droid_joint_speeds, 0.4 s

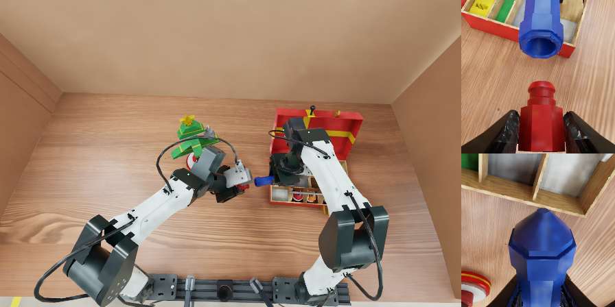R joints 10 108 89 -74 -17 85, 330 -150 129, -8 30 -95, -97 -23 1, 27. L joints -33 97 61 -21 31 33, 300 -37 125, 14 -66 -74, -97 -25 4, 26. Camera 54 -19 862, 45 2 -89, 3 -100 -1

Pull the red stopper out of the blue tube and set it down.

[0.01, -0.01, -0.01, 0.02, 0.00, 0.01, 1.00, 0.00, 0.00, -0.01, 0.00, 0.00, 0.01, 1.00]
